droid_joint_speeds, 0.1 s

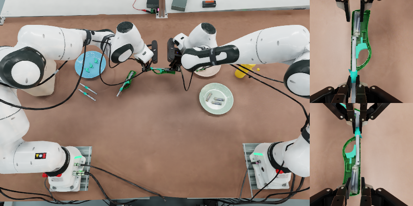R joints 22 34 19 -109 14 156 -64, 506 -43 97, 2 39 -92, 100 -3 1, 23. L joints 2 42 -42 -107 25 145 39, 509 90 86, -1 -24 -97, -100 2 1, 12. Camera -40 44 1050, 33 1 -95, -2 -100 -2

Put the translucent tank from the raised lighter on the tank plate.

[0.02, 0.06, -0.01, 0.02, 0.01, 0.05, 0.00, 0.74, 0.00, 0.00, 0.00, 0.00, 0.00, 0.00, 0.00, 1.00]
